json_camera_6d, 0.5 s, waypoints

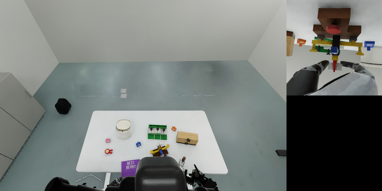R 151 457 1032, -16 -29 94, -97 25 -8, 23, tips -25 136 200, -32 176 214, -39 127 163, -60 130 156, -81 134 150. L -165 620 1013, 64 -58 50, 2 66 75, 36, tips 28 110 189, 30 182 200, 37 127 148, 58 132 141, 79 136 135. Camera 1126, -3 -68 -73
{"right": {"position": [0.151, 0.457, 1.032], "rotation": [0.207, 0.924, 0.323, -0.966, 0.246, -0.084], "gripper": 0.023, "thumb": [-0.025, 0.136, 0.200], "index": [-0.032, 0.176, 0.214], "middle": [-0.039, 0.127, 0.163], "ring": [-0.060, 0.130, 0.156], "little": [-0.081, 0.134, 0.150]}, "left": {"position": [-0.165, 0.620, 1.013], "rotation": [0.765, 0.472, -0.439, 0.020, 0.664, 0.748], "gripper": 0.036, "thumb": [0.028, 0.110, 0.189], "index": [0.030, 0.182, 0.200], "middle": [0.037, 0.127, 0.148], "ring": [0.058, 0.132, 0.141], "little": [0.079, 0.136, 0.135]}}

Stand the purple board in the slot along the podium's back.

{"right": {"position": [0.151, 0.457, 1.032], "rotation": [0.206, 0.923, 0.323, -0.966, 0.245, -0.084], "gripper": 0.027, "thumb": [-0.025, 0.136, 0.200], "index": [-0.032, 0.176, 0.214], "middle": [-0.039, 0.127, 0.163], "ring": [-0.060, 0.130, 0.156], "little": [-0.081, 0.134, 0.150]}, "left": {"position": [-0.167, 0.621, 1.018], "rotation": [0.787, 0.435, -0.437, 0.032, 0.680, 0.733], "gripper": 0.033, "thumb": [0.028, 0.109, 0.189], "index": [0.030, 0.182, 0.200], "middle": [0.037, 0.127, 0.148], "ring": [0.058, 0.132, 0.141], "little": [0.079, 0.136, 0.135]}}
